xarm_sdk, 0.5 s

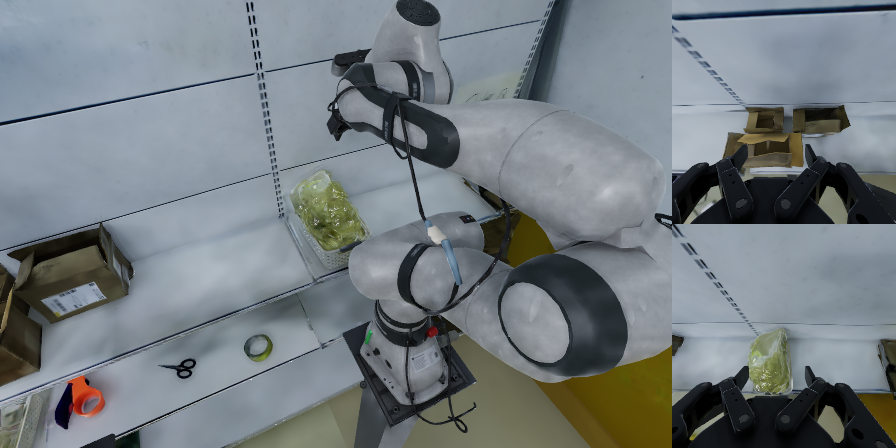R 352 -436 387, 48 3 -87, 1 -100 -3, 89. L 354 443 404, 51 2 -86, -1 -100 -3, 89. Camera -307 -83 874, 62 -29 -73, -42 -91 0
right.set_servo_cartesian([351.9, -436.2, 386.6, -178.0, -28.9, -0.6])
right.set_gripper_position(850)
left.set_servo_cartesian([353.8, 443.1, 404.0, -178.0, -30.5, -1.5])
left.set_gripper_position(850)

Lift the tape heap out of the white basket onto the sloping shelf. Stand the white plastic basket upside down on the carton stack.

right.set_servo_cartesian([361.8, -411.4, 348.3, -180.1, -24.3, 1.0])
left.set_servo_cartesian([345.1, 390.9, 394.5, -179.3, -31.2, -11.0])
left.set_gripper_position(793)
